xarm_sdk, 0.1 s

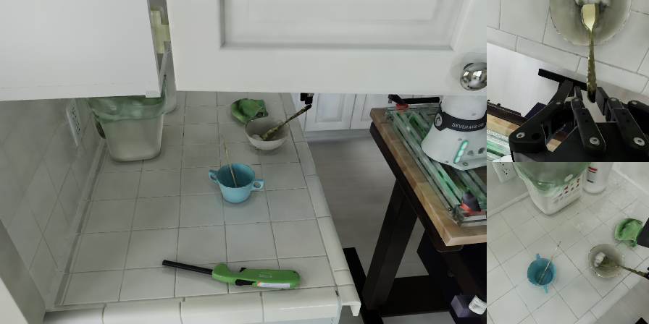R 400 -130 135, -1 17 -99, 25 -95 -17, 26. Camera 695 904 740, -8 -78 -62, -99 11 0
arm.set_servo_cartesian([400.3, -130.2, 134.6, -170.4, -1.8, 14.5])
arm.set_gripper_position(246)

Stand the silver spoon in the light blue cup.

arm.set_servo_cartesian([406.1, -137.8, 137.6, -170.8, -2.7, 12.4])
arm.set_gripper_position(250)
